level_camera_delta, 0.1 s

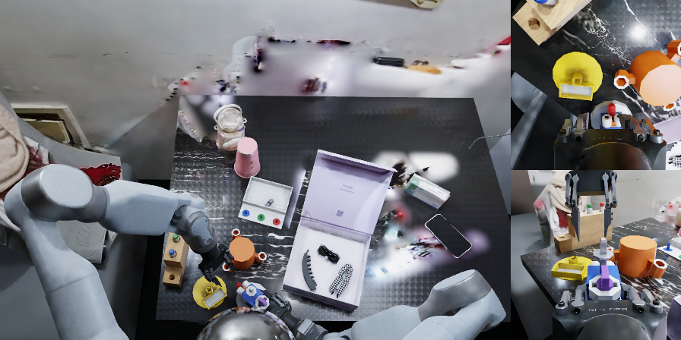R 9 1305 308, -70 39 59, 64 0 76, 48. L -67 1253 349, 29 92 -26, 70 -2 72, 48. Camera 1344, 1 87 49, 100 -1 0

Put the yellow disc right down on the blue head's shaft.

R500500500500500500457 L475511494505506505493
